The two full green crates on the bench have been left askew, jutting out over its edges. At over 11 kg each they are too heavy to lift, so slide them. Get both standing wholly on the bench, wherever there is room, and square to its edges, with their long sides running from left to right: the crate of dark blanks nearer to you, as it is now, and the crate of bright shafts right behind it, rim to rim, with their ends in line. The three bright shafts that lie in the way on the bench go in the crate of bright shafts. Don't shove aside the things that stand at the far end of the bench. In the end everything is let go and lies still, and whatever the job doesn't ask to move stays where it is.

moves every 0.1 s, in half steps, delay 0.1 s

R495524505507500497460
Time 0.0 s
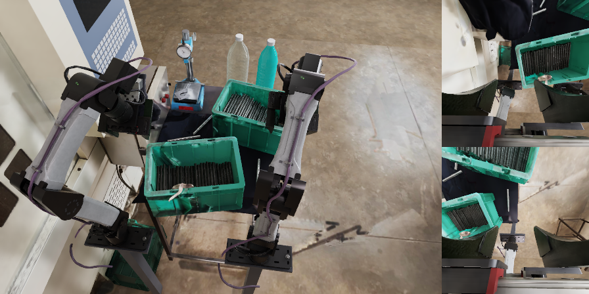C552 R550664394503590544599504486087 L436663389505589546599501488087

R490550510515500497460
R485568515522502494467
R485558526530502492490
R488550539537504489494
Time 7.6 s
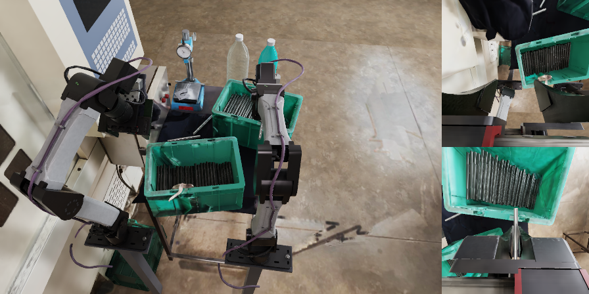C552 R538688430514579559597499478010 L436663389505589546599501488087

R497446589525510497491
R494446607527510497491
R494452582523508496491
R493452580523508496491
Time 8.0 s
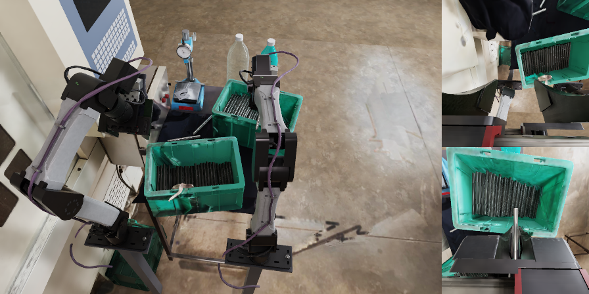C552 R537688441517577561597499474010 L436663389505589546599501488087

R493446588523508496491
R492444606525510497491
R493454576521508496491
R489464567517508497491
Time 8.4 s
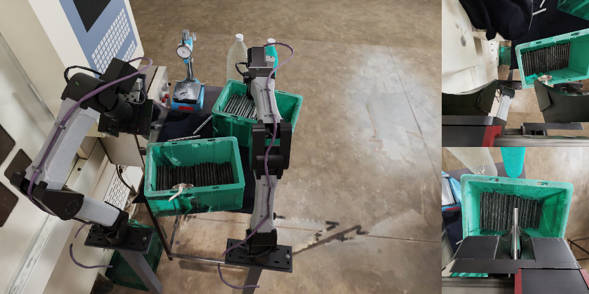C552 R536687455520574565596499471010 L436663389505589546599501488087

R484462570517508495491
R478458592519508496491
R455476573515508497491
R440490549511508496491
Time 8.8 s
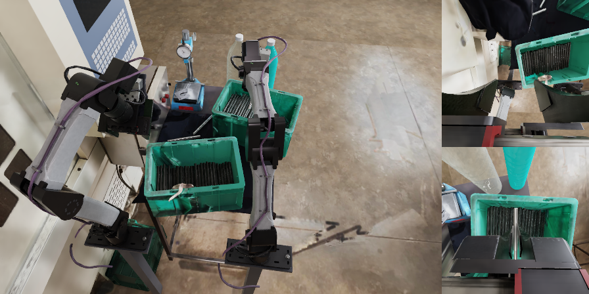C552 R533687467523570568595500468010 L436663389505589546599501488087

R432496528509508498491
R438496515511508498491
R454496505513508498491
R469498500513508498491
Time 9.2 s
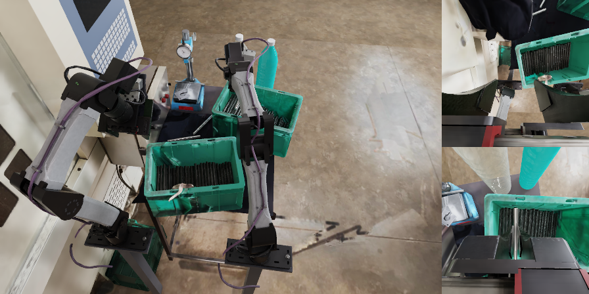C552 R521694471524571566595498468010 L436663389505589546599501488087

R475492501515506499491
R488456512520506500491
R494440519526506501491
R499438518526504501491
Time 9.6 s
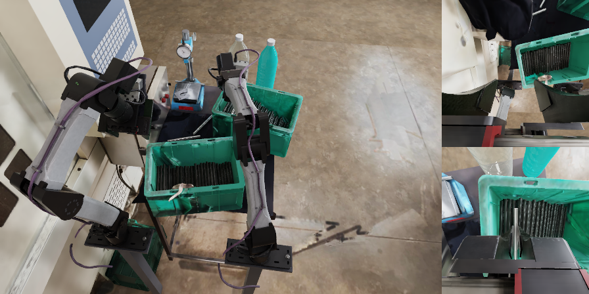C552 R518703468526574562594495466010 L436663389505589546599501488087

R497446514524504501491
R498446510522502500491
R498450510520502500491
R496456509518502501491
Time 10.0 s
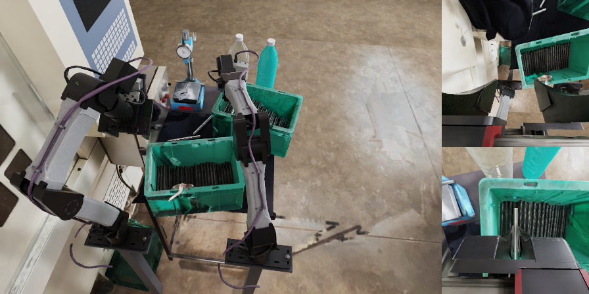C552 R518704469526571565594497466010 L436663389505589546599501488087

R496462509516502501491
R496464509514502501491
R496462509514502501491
R496462509514502501491
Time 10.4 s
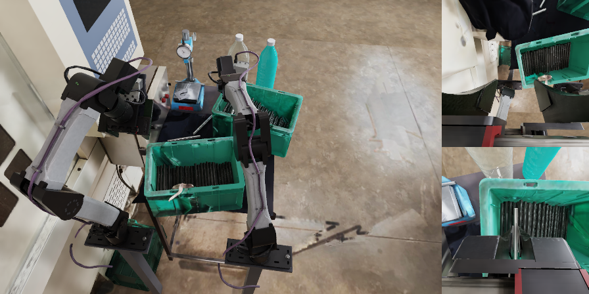C552 R518704469526570566594497465010 L436663389505589546599501488087

R496462509514502501491
R496462509512502500491
R496462509512502500491
R496464509512502500491
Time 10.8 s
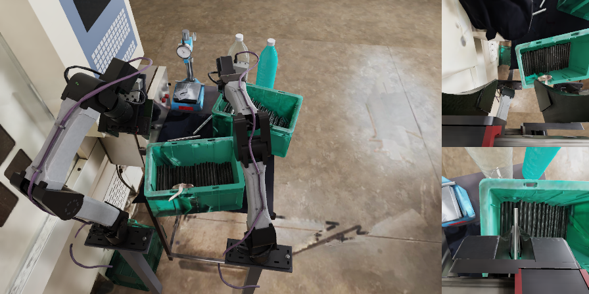C552 R518704469527570566594497465010 L436663389505589546599501488087

R496464509512500500491
R497466507510500502491
R497470504508500502491
R500472500506500501491
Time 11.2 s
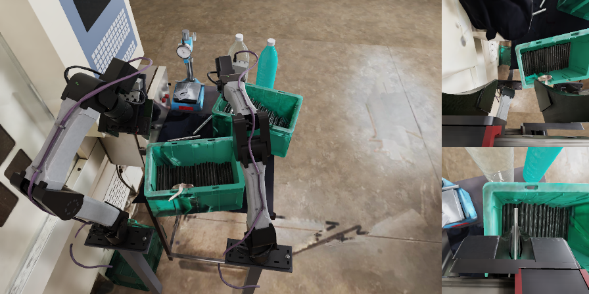C552 R517703470527568568593498465010 L436663389505589546599501488087

R502474500
R502482500
R502494500
hold
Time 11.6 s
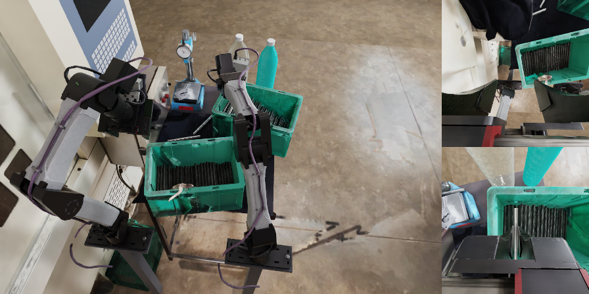C552 R517699470527567570593500464010 L436663389505589546599501488087

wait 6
R500502500500500500515
R500502500500500500515
R500502500500500500513
hold
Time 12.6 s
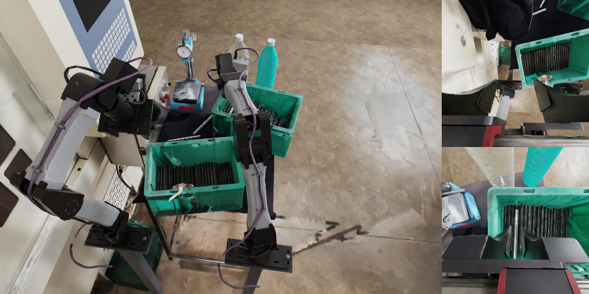C552 R517699470527566570593500464023 L436663389505589546599501488087

R500504500
R500504498
R499486496
R499468494
R496444469
R491430439
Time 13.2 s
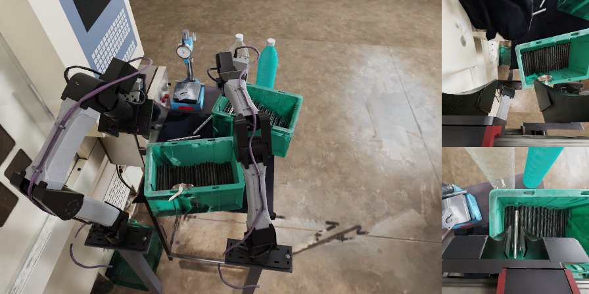C552 R517696471527565571593501464023 L436663389505589546599501488087

R484438413492500498500
R479450400492500498500
R480476404490500498500
R465500418486502497500
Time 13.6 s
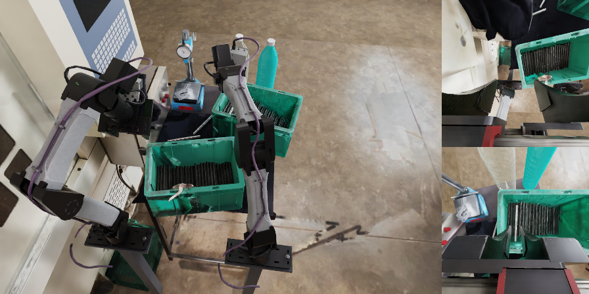C552 R514682461525562574594503466023 L436663389505589546599501488087

R450508431484502497500
R442512442484504497500
R435510459486504497509
R432502481490506498509
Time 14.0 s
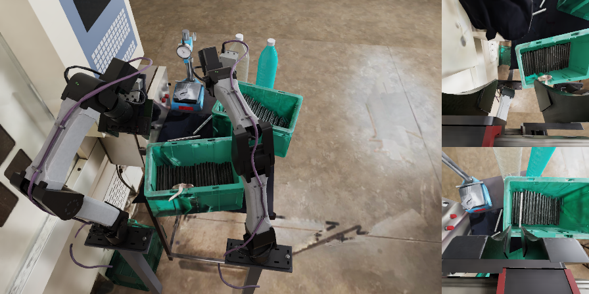C552 R504680453525564573594501467025 L436663389505589546599501488087

R431510499492506498505
R429552509485508495500
R429588511477508492500
R439592511478508490500
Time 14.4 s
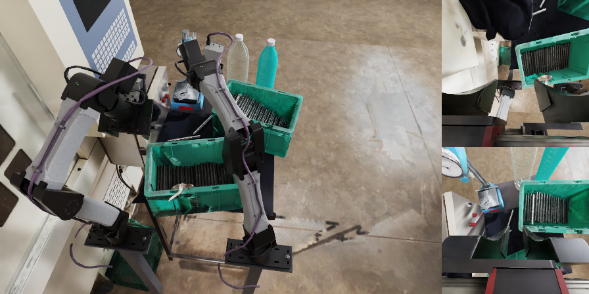C552 R491672454523560577594506467031 L436663389505589546599501488087

R451602509480510490506
R464608509481512490506
R478600508483512491500
R488612510483512493500
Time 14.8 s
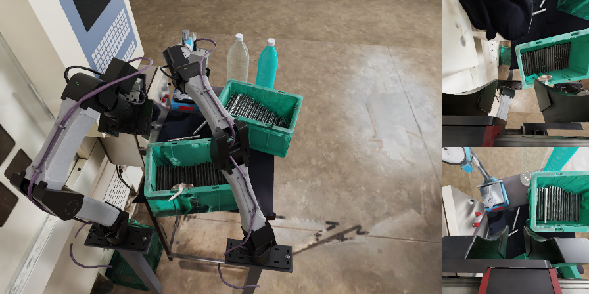C552 R481681457525562574593505464037 L436663389505589546599501488087

R495622507483512493500
R499606506487510493500
R500622510487510491500
R499630514489512494500
